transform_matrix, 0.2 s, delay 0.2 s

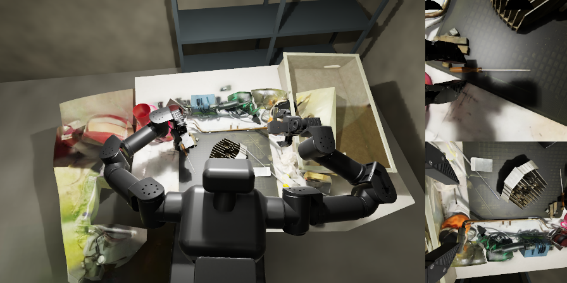R 416 -249 281, 39 18 -90, 91 8 41, 108. L 426 216 52, 1 0 -100, -47 88 0, 34. Camera -190 30 1275, 47 2 -88, 4 -100 0
right matrix: -0.148 0.907 0.394 0.416 0.980 0.080 0.184 -0.249 0.135 0.414 -0.900 0.281; gripper: 0.108
left matrix: -0.881 -0.473 0.007 0.426 -0.473 0.881 -0.001 0.216 -0.005 -0.004 -1.000 0.052; gripper: 0.034

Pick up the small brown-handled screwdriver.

right matrix: -0.146 0.907 0.396 0.417 0.980 0.079 0.183 -0.249 0.135 0.415 -0.900 0.281
left matrix: -0.880 -0.475 0.007 0.429 -0.475 0.880 0.000 0.214 -0.006 -0.003 -1.000 0.034
